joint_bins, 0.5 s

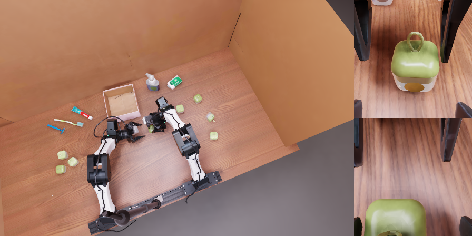R joints 6 125 84 -43 -37 -78, 412 -113 47, 5 61 -79, 100 -8 0, 73. L joints -18 137 82 -5 62 58, 410 -44 39, -5 -92 -40, -100 7 -4, 69. Camera 3 -113 1429, 28 -11 -95, -37 -93 0

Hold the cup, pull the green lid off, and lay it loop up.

128 128 128 128 128 128 205 120 134 132 142 123 114 195
